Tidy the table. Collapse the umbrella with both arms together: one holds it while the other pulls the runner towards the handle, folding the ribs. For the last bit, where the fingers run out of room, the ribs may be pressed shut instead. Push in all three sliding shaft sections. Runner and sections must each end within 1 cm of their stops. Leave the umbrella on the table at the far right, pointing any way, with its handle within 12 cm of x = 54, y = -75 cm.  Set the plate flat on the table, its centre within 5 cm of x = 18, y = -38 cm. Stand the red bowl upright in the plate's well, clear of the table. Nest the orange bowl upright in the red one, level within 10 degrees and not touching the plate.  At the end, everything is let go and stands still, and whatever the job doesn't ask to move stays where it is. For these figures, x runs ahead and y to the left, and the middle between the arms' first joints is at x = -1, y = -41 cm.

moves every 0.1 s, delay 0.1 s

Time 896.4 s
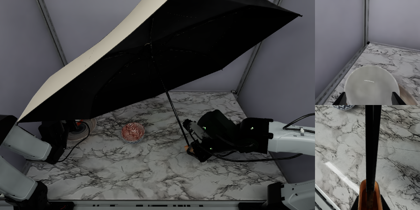C540 R531630337457582537579515560022 L392633386469514594594494533054

R481474511500518503490 L542484491509508490490
R487477511501514503490 L527482493509504491500
R493481510502510503490 L526480492510505490500
R498484509502507503490 L528480491510506488500
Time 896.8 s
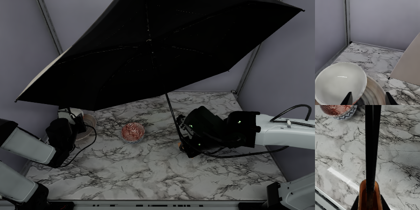C540 R525627338462584539585515550022 L406631385481511597597486521041

R499485509503506503490 L533480490510508487500
R498485508503505504490 L537477491510510485500
R497485508503504504490 L535475491511510483500
R497486507503503503490 L530478492509508485500
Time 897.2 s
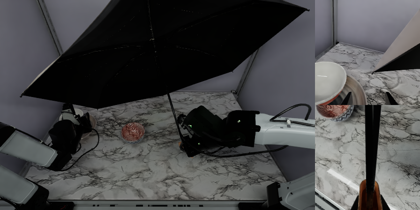C540 R526626339463584540587515547022 L417627383492507599596475510041

R497487507503502503490 L532475493509510484500
R497490507503501502490 L533473494509511482500
R498494506503500502490 L526473496509509484500
R498496504503500501490 L531468498509511482500
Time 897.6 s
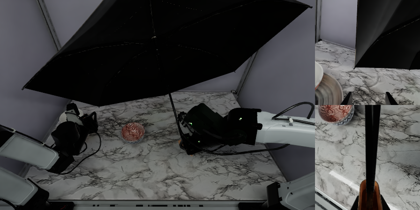C540 R525624339463583541588517545022 L427624380503502600593463498041

R497497503 L535463501510513481500
R497497502 L532465501509512483500
R497497502 L534463502509514483500
R497497502 L535464503508515482500
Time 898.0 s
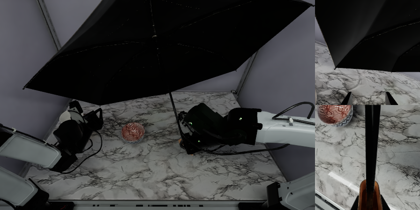C540 R526624340464583543588516545022 L435618381512496599586451487041

R497498502 L532466503507514484500
R498498501 L536464505507515484500
R498499500 L538465506506516484500
L536468506506515485500
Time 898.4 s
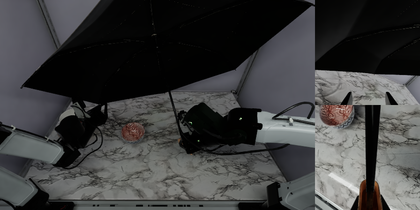C540 R525623340463582543588516545022 L443611382522489597576440475041

L538466507506516485500
L538465507505516485500
L538463508505516485500
L540460508506516486500
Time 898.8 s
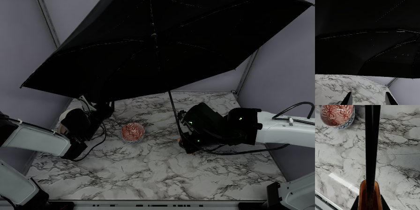C540 R525623340462582543588516546022 L452603386532481593564432464041

L540464509505517487500
L541465511504517488500
L531473506503514491500
L532472506503513491500
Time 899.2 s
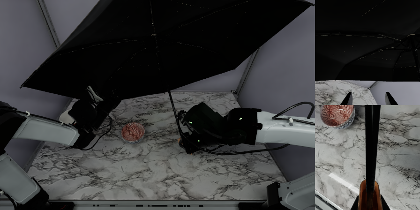C540 R525623340462582543588516546022 L462593390541472587550427453041

L534473507502514491500
L540470511502515491500
L533476508502512493500
L533477506501512493500
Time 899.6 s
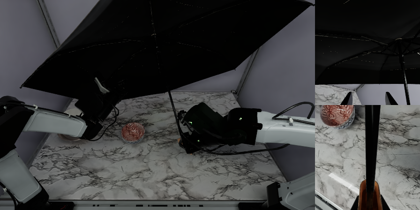C540 R525623340462582543588516546022 L471584394547465581538424446041

L535477507501513493500
L539473509501514493500
L532478507501512494500
L529482504501511495500
